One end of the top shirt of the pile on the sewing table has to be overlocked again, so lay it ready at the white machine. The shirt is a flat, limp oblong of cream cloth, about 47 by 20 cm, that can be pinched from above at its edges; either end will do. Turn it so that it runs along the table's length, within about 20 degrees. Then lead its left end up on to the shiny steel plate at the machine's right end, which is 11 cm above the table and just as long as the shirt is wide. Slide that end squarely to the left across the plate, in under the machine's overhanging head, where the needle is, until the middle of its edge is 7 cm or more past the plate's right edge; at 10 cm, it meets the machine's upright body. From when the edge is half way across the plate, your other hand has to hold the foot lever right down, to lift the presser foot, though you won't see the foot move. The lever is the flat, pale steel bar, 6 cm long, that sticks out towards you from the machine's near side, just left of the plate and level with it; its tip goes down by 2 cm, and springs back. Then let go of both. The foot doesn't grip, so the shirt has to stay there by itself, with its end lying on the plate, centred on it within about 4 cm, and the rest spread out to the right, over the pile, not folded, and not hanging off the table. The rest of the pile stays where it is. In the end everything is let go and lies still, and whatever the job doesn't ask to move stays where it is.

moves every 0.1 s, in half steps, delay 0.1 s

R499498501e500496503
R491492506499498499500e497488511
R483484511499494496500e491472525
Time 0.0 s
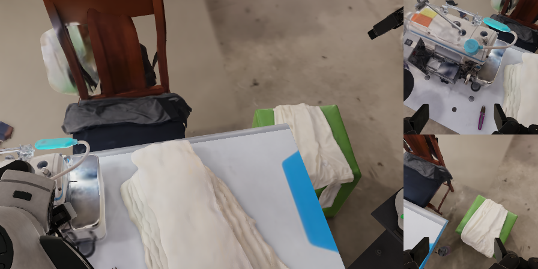C554 R612661444471588538582503557089e691613316 L429661311473587541582498557089e532613200

R469474522499490493500e485454545
R452462534497486489500e475432566
R435456545494482486500e461414589
R417454556493478482500e445398610
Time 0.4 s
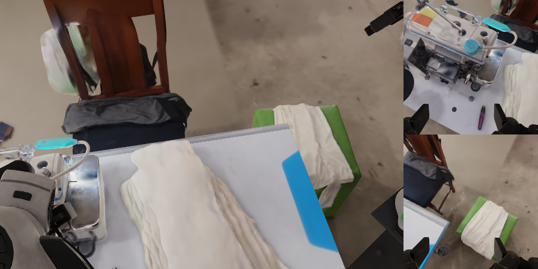C554 R608658445471588537580501560089e691609320 L429661311473587541582498557089e532613200

R398456561493474479500e427390628
R375462567490470476500e408390643
R352470567490468473500e390394656
R328480565489464472500e370404664
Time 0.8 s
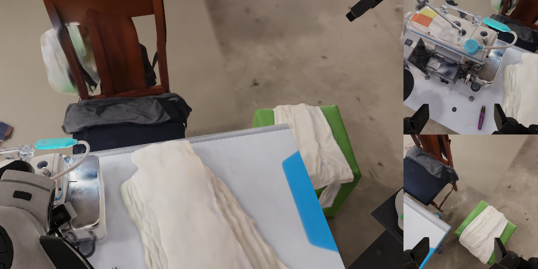C554 R594652452473590534572496569089e684597334 L429661311473587541582498557089e532613200

R306494559489460472500e349420668
R287510552489458472500e330438670
R269528539488456473500e313460664
R254548523488456473500e299484658
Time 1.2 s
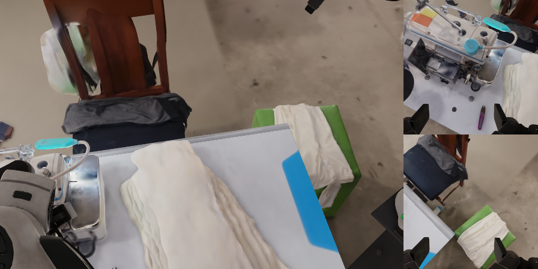C554 R568651458478594527557489582089e667587355 L429661311473587541582498557089e532613200

R245568506486454474500e289510645
R243588486487452476500e282536632
R244606465486452477500e283560615
R253622448486454477500e286582598
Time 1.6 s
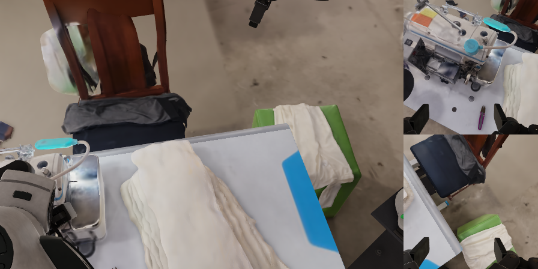C554 R532662456484597519535487593089e640587373 L429661311473587541582498557089e532613200

R266634430487454479500e293600577
R283644419487456481500e303616559
R303648408487458481500e319628544
R326648399487460484500e336636530
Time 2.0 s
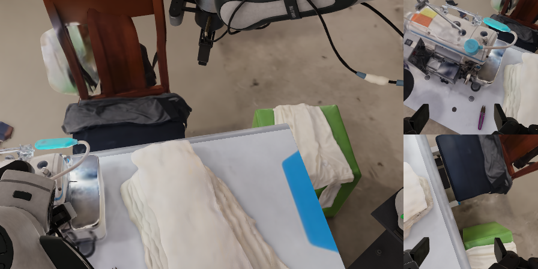C554 R499684442490599511512490599089e613598383 L429661311473587541582498557089e532613200

R348644397487464484500e354638517
R371636400487468487500e374636506
R393624406489470489500e394630500
R412608416489474491500e412618496
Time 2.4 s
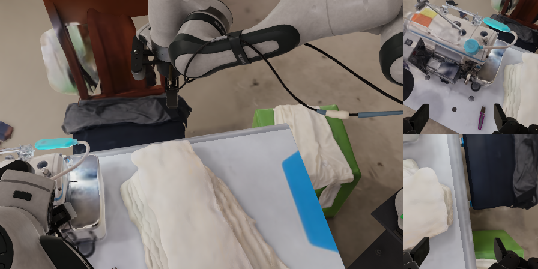C554 R479707425496600505494494600089e593614385 L429661311473587541582498557089e532613200

R430588429490478493500e432604497
R448564447492484494500e449584497
R462538467493490496500e466562500
R476514484494494497500e479540501
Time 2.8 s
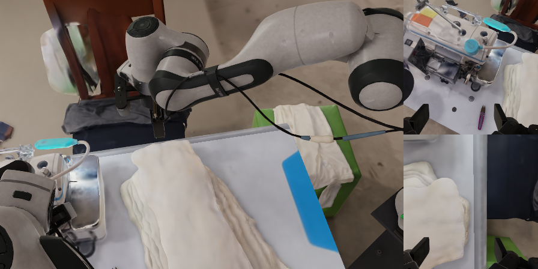C554 R470723413500600502484498599089e584627383 L429661311473587541582498557089e532613200

R484498496494496500500
R490490498
R493490499
R496492499
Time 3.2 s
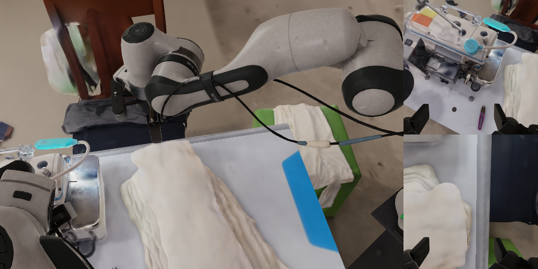C554 R468724412500600502482498598089e582630383 L429661311473587541582498557089e532613200

R496494499
R497496500
hold
hold
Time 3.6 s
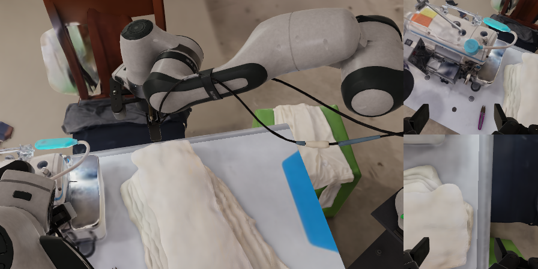C554 R468723412500600500481500598089e582631383 L429661311473587541582498557089e532613200

hold
hold
hold
hold
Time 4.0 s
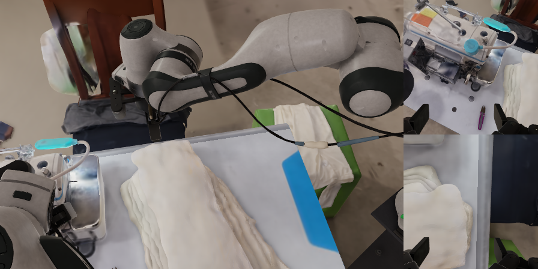C554 R468724412500600500481500598089e581632384 L429661311473587541582498557089e532613200

hold
R501524499499500499475
R501546499496500499475
R501548499496500499478
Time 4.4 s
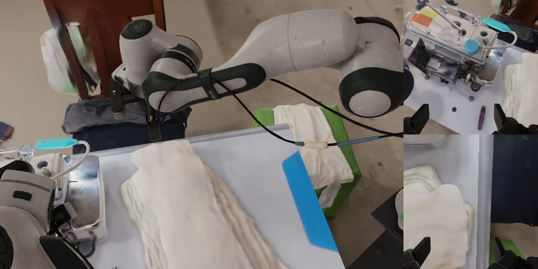C554 R468724412500600499481501598082e581632384 L429661311473587541582498557089e532613200

R499554501497500500468
R493550504497500503478
R489544503497500503480
R486530503499500504489
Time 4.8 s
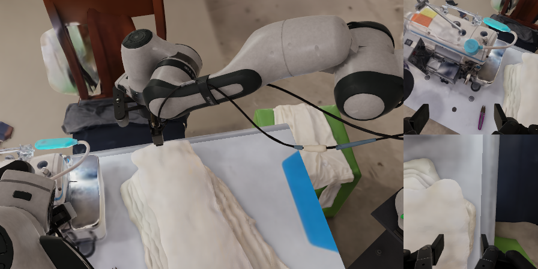C554 R469732412503600497481503598050e580636385 L429661311473587541582498557089e532613200

R484526504
R484522504500500506500
R486522503501500507500
R486518503501500507500
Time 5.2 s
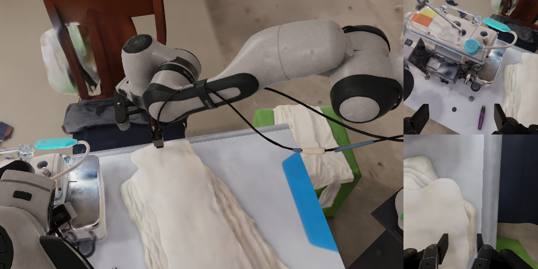C554 R469736412504600496481504598044e579638385 L429661311473587541582498557089e532613200

R487518504501500507500
R490520504
R491522503
R491522503
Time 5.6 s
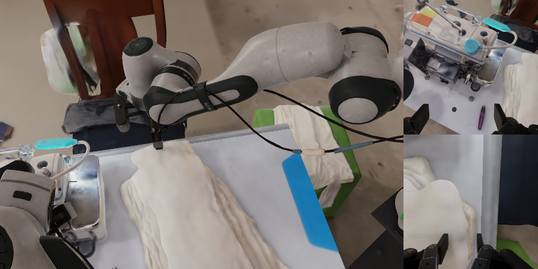C554 R469738412503600496481504598044e579639385 L429661311473587541582498557089e532613200

R491520503501500504460
R493518501501500504460
R493516504501500504460
R494516506501500504469
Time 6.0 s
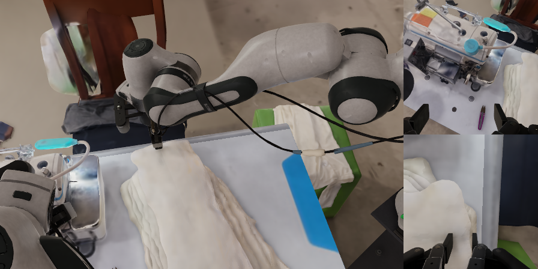C554 R468739411503600496481504598026e579639385 L429661311473587541582498557089e532613200

R494516508501500504480
R494516506501500504489
R494514503501500504491
R496510501501500501491
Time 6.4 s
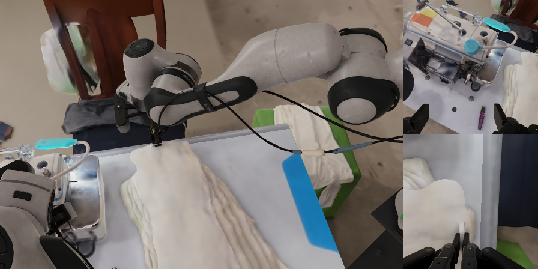C554 R468739412502600496481504598009e579640385 L429661311473587541582498557089e532613200

R500508500501500501491
R500508500
R501506499
R503504500
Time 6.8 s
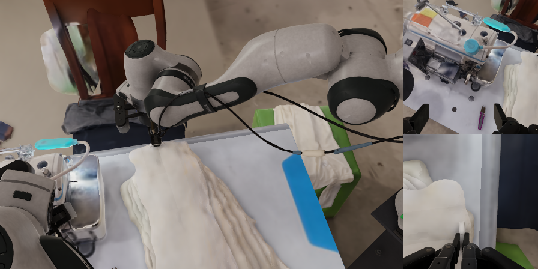C554 R467740412501600496481504598009e579640385 L429661311473587541582498557089e532613200

R504504499
R504504499
R504502499
R504502499
R504502499
R504502499
R504502499
R504502499
R504502499
R504502499
R504502499
R504502499
R504502499
R504502499
R504474499
R504448496
R500436489501492499491
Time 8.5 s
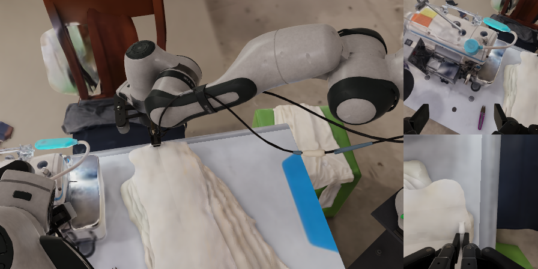C554 R467740412500600497481503598009e579640385 L429661311473587541582498557089e532613200

R500426480501484499491
R500428475501470499491
R503434475503460497491
R506440475506454494491
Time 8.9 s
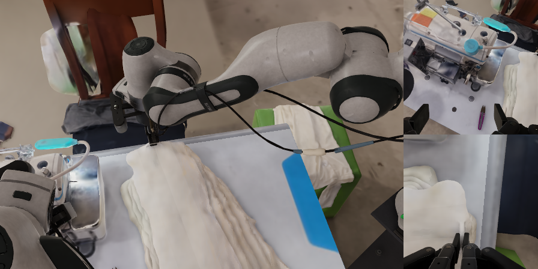C554 R465736410498600496473503596009e579638385 L429661311473587541582498557089e532613200

R509442475506450494491
R507444473507448493491
R504442473506448494491
R504440473507448496491
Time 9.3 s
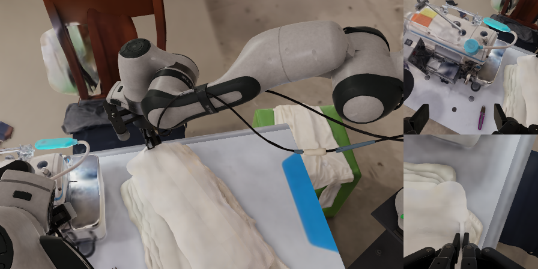C554 R464733405498600496451502587009e579637384 L429661311473587541582498557089e532613200

R503440472507450496491
R505442470507450496491
R506444469509448494491
R509444466509448497491
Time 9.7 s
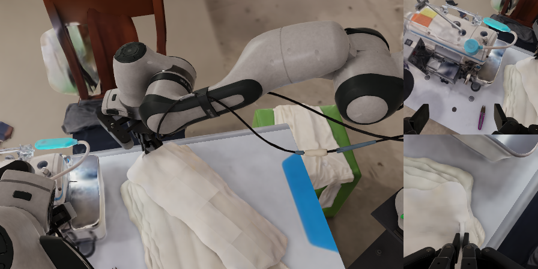C554 R462730399498600497431501572009e579636382 L429661311473587541582498557089e532613200

R507446465508448500491
R510446462508450500491
R512448461508450503491
R512450458510450504491
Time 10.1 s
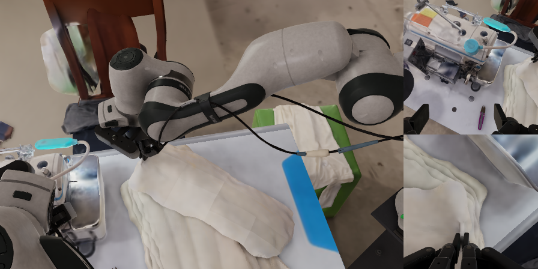C554 R461728392497600498415499553009e579634380 L429661311473587541582498557089e532613200

R513452456508450506491
R515454455508450506491 L491526511500498500484
R517456455508450506491 L484554521500494500484
R517458472508464503491 L483556522501494501487
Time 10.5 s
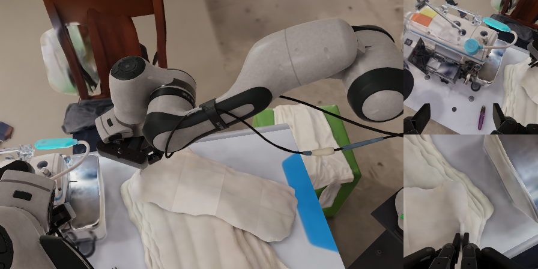C554 R460726384494600498405495530009e581630379 L429662311473587541582498558081e532612201

R516458473510464504492 L480570528499492501480
R512458475510462504492 L478576532500490503484
R511460483510468504492 L483562528501492501487
R506460483508468506492 L481570530501490501480
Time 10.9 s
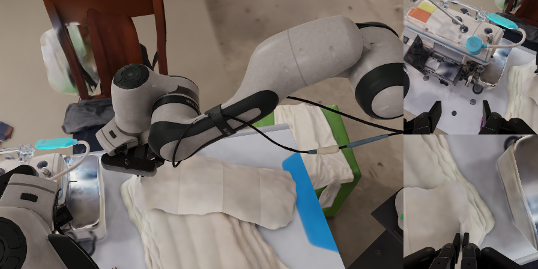C554 R461725378492600497401492512009e582627377 L426672314472587540580499559058e529607204

R499460484507468510492 L478574532501490501484
R500462492507474510492 L483560528501490501487
R493462493505482520492 L481568530501490501480
R487460496507490530492 L478574532503490500484
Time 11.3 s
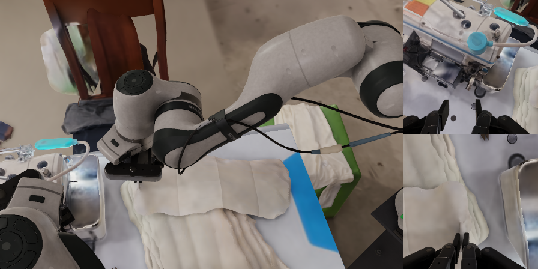C554 R459724373487599497401487499009e583626377 L423682318470587538578500562039e524601211

R494460500505494526492 L483560528503492500487
R494460500505498528492 L481570530503490500474
R489458500503498534492 L481576532501488501477
R491458503503500528492 L486562528501488501480
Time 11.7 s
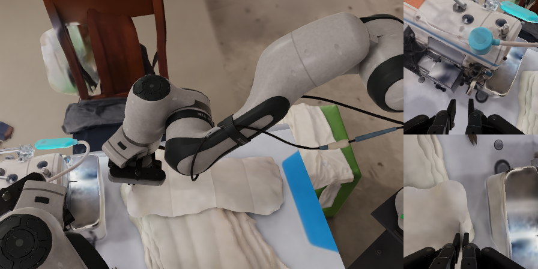C554 R454724371472596496404472496009e585622377 L420691322468587537576501564017e517594219

R489460503503502531492 L484570527500490500488
R480460500502502537492 L480574525503492500500
R470458498502502542492 L479582527503494500500
R469462500502504545492 L480592525
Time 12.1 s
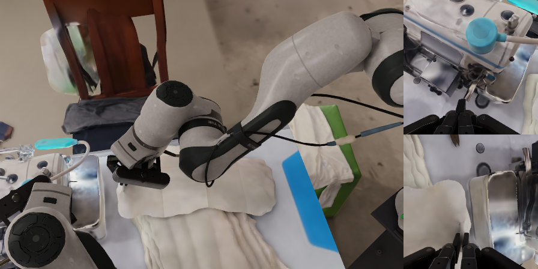C554 R450722370455589495411454495009e587620378 L418701325466587536575502567000e508588230

R469462503502504542492 L484592524
R470466501502504537492 L487582524
R470468498501504533492 L488568523
R476472498501504521492 L491544523
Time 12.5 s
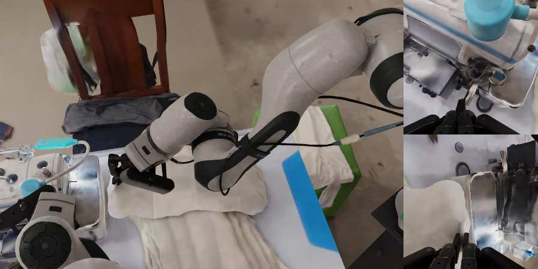C554 R445720370436577495423436496009e586621378 L416713327466587536574502567000e496585243

R476474498501502518492 L493534521
R477472500501502516492 L494526520
R476472501501502516492 L497522520
R479474501500502514492 L498520516
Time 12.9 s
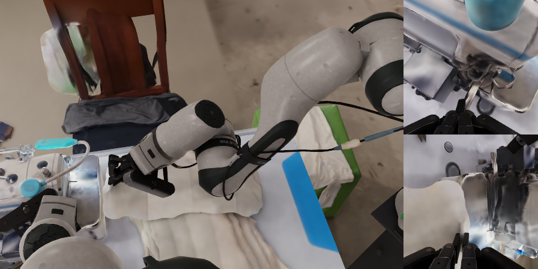C554 R443720369429571495429429496009e585622376 L415720329466587535574502567000e488585251

R477476500501502513492 L498518516
R477476500501502513492 L498516513
R477476500501502513492 L498516513
R477476500501502513492 L498514513
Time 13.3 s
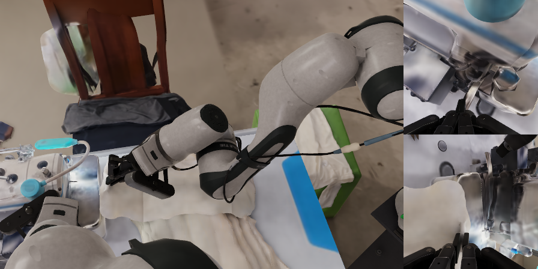C554 R441719369425566495434425497009e584624375 L414723330466587535574502567000e484585255

R480476500500502508492 L497510511
R482476501500504506492 L498504510
R483474503 L500498508
R483474503 L501496507
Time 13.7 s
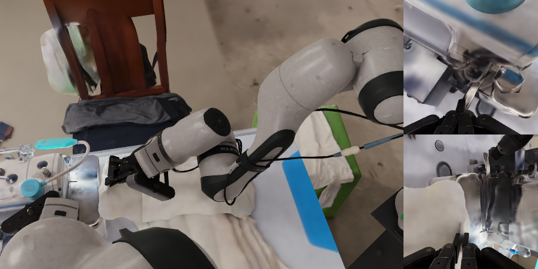C554 R441720369423564495436423497009e583625374 L414725330466587535574502567000e482586258

R484474501 L501494507
R484476501 L500494506
R490482501 L501496504
R496490501
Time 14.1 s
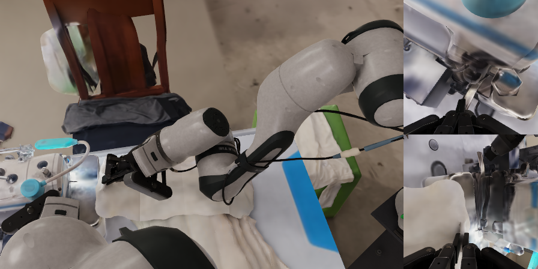C554 R439717369422562496438422498009e583625373 L414725331466587536574501567000e482586258

R500498503
R503502503
R504502501
R504502501
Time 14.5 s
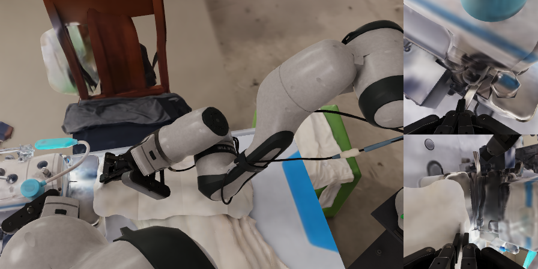C554 R438716369422562496438421498009e583625373 L414724331466587536573501568000e482586258

R504502501
hold
hold
hold
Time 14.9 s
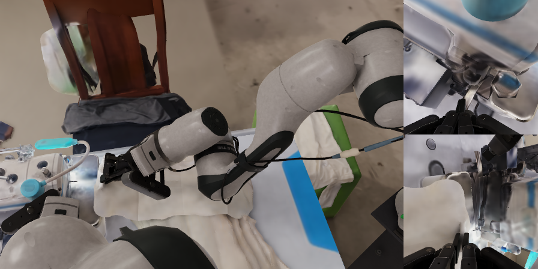C554 R439717369422563496437422498009e583625373 L414724331466587536573501568000e482586258

hold
hold
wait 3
L501510499
L503522497
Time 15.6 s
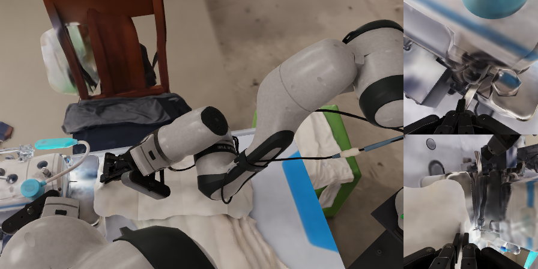C554 R439716369422563496437422498009e583625373 L414725331465587536573501568000e481586258

L503534497
L503542497
L501544499
L500542500
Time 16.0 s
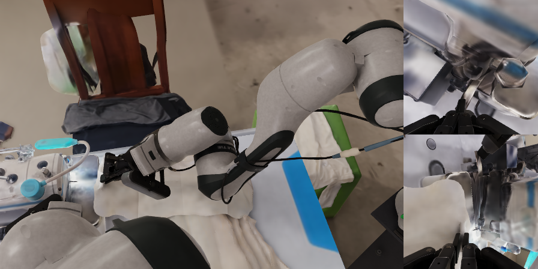C554 R439717369422563496437422498009e583625373 L415728330465586537573501568000e479587261

L501540499
L503540497
L503540497
L503542494496500496500
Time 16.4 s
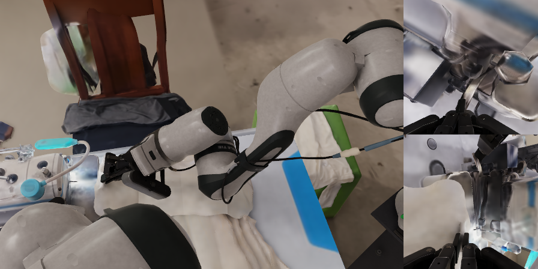C554 R439717369422563496437422498009e583625373 L415730331463585538573501568000e476588265

L501544496494500494500
L503544497494500494500
L501544499496500493500
L500536500497500494500
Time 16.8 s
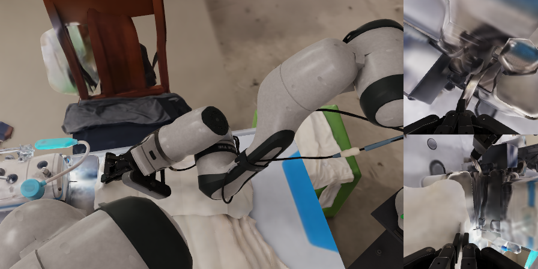C554 R439717369422563496437422498009e583625373 L415732330463585538573501569000e474589267

L499532501497502494500
L499528501496502496500
L500526503496502496500
L500524503496502496500
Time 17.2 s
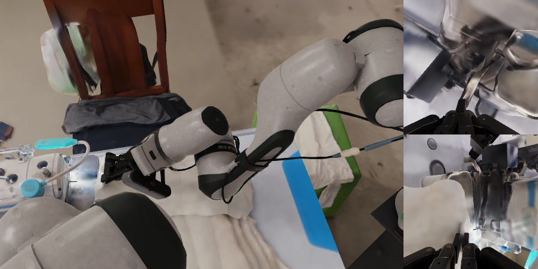C554 R439717369422563496437422498009e583625373 L415734330463585537572501569000e472589268

L500524503496502496500
L500524503496502496500
L500524503496502496500
L500524503496502496500
L500524503496502496500
L500524503496502496500
L500524503496502496500
L500524503496502496500
R484500498500498506492 L500524503496502496500
R469502497501498510492 L500524503496502496500
R455506497500500514492 L500524503496502496500
R441510497500500517492 L500524503496502496500
R431516495500500520492 L500524503496502496500
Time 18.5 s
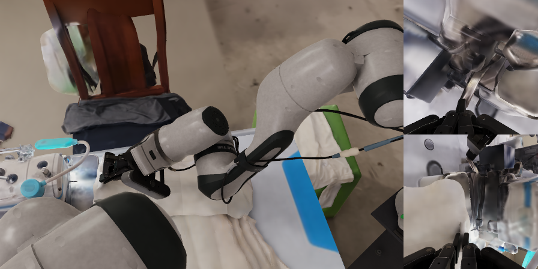C554 R438716369421561496439421498009e582626373 L415734330463585537572501569000e472589268

R425518495501500521492 L500524503496502496500
R422520492501500521492 L500524503496502496500
R422520489501500518492 L500524503496502496500
R424518488501502518492 L500524503496502496500
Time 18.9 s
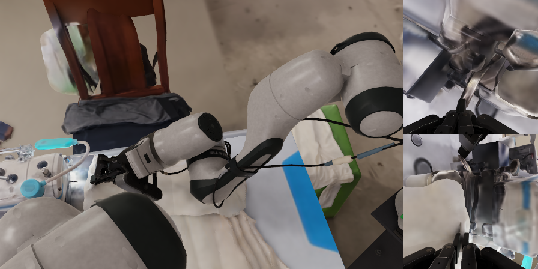C554 R431718369417556495444417498009e579633373 L415734330463585537572501569000e472589268

R427516488501502518492 L500524503496502496500
R439512490500502517492 L500524503496502496500
R444510488500502514492 L500524503496502496500
R449510491501502513492 L500524503496502496500
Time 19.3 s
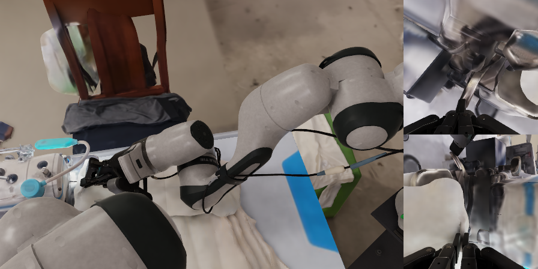C554 R425719368415552495448414498009e576641372 L415734330463585537572501569000e472589268

R452508491500502511492 L500524503496502496500
R460510491501502510492 L500524503496502496500
R462512490500502508492 L500524503496502496500
R463510488500502508492 L500524503496502496500
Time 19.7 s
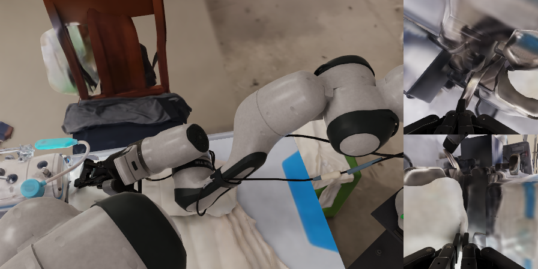C554 R421720367413549495451413498009e574646372 L415734330463585537572501569000e472589268

R462512487500502508492 L500524503496502496500
R463512488500502508492 L500524503496502496500
R469514488500502506492 L500524503496502496500
R475514488 L500524503496502496500
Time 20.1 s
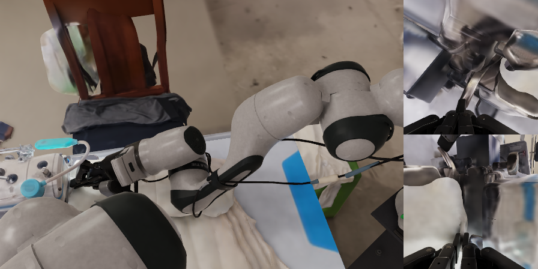C554 R418720367412547495453412497009e573650372 L415734330463585537572501569000e472589268

R479514490 L500524503496502496500
R482512490 L500524503496502496500
R483512489 L500524503496502496500
R485512490 L500524503496502496500
